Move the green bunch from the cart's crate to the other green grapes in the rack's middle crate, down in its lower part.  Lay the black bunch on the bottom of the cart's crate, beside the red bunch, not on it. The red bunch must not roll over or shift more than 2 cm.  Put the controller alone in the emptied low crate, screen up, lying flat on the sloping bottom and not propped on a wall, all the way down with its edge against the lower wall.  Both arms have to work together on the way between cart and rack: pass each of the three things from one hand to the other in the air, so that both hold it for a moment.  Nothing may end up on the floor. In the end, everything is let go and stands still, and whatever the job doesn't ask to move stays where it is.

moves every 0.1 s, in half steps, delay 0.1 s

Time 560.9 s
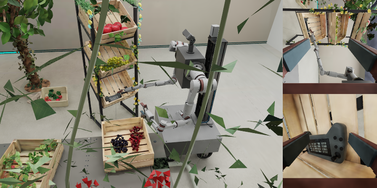C534 R434863778411543516542561568078e590804754 L501780608457500590501400500076e600803589

R504502504
R504502504
hold
hold
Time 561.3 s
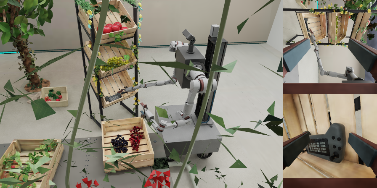C534 R435863779411543516542561568078e591804754 L501780608457500590501400500076e600803589

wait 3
R511480491
R522462480
R532446465
R537434458
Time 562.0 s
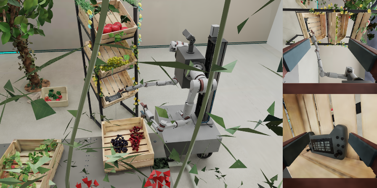C534 R438855775411543516542561568078e595803745 L501780608457500590501400500076e600803589

R532430447
R526430445
R521430442
R521430442
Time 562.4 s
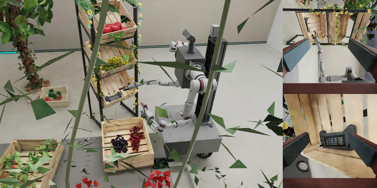C534 R444840764411543516542561567078e600798727 L501780608457500590501400500076e600803589

R521428442e522474442
R521428440e525476453
R512458467
R503490488
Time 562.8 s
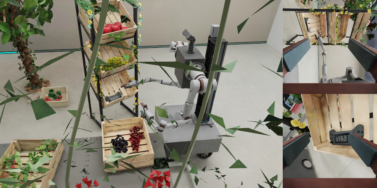C534 R447826753411543516541561567078e604794717 L501780608457500590501400500076e600803589

hold
hold
hold
hold
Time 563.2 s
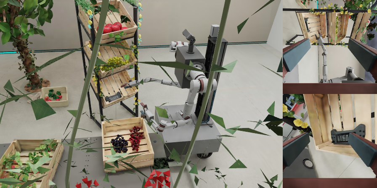C534 R448827754411543516541561567078e604793716 L501780608457500590501400500076e600803589

hold
hold
hold
hold
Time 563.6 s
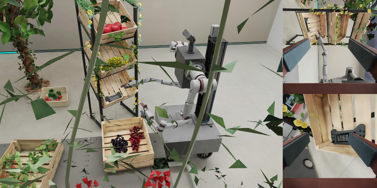C534 R448827754411543516541561567078e604793716 L501780608457500590501400500076e600803589

hold
hold
hold
hold
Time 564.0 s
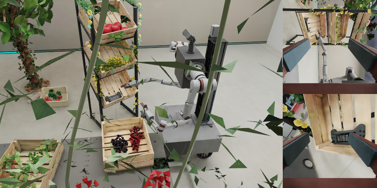C534 R448827754411543516541561567078e604793716 L501780608457500590501400500076e600803589

hold
hold
hold
hold
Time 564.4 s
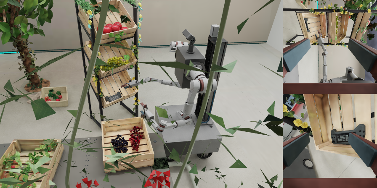C534 R448827754411543516541561567078e604793716 L501780608457500590501400500076e600803589

done
